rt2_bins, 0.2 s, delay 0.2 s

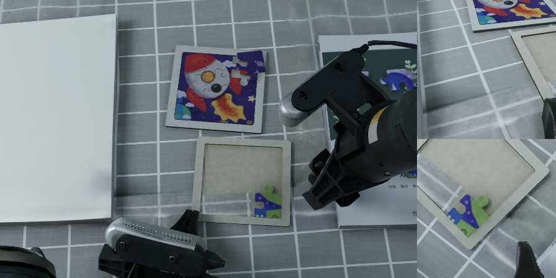R 258 -99 50, 21 24 -95, 66 -75 -4, 34. L 210 50 14, 88 -23 -42, -26 -97 -1, 0. Camera -25 19 711, 43 2 -90, 1 -100 -2

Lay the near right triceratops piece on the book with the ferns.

0 126 139 126 128 130 101 165 128 128 128 128 128 128 255
